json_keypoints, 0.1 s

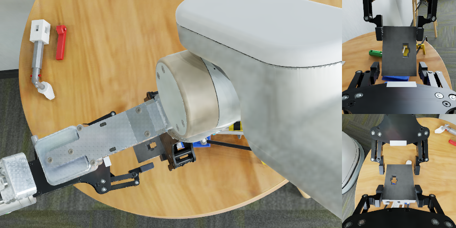R 451 -13 166, 7 49 -87, 89 36 28, 47. L 443 37 130, 45 -80 -41, -89 -36 -27, 57. Camera 309 -208 715, 28 31 -91, 10 -95 -29
{"right": {"points": [442.2, -72.1, 269.8, 421.3, -25.2, 156.3, 480.7, -1.1, 174.9]}, "left": {"points": [389.4, 132.2, 179.0, 408.7, 22.8, 119.7, 477.0, 50.3, 140.6]}}

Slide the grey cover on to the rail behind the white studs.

{"right": {"points": [442.3, -72.1, 270.0, 441.5, -17.2, 162.8, 460.9, -9.2, 168.9]}, "left": {"points": [389.5, 132.3, 179.0, 407.3, 22.2, 119.2, 479.0, 51.2, 141.3]}}
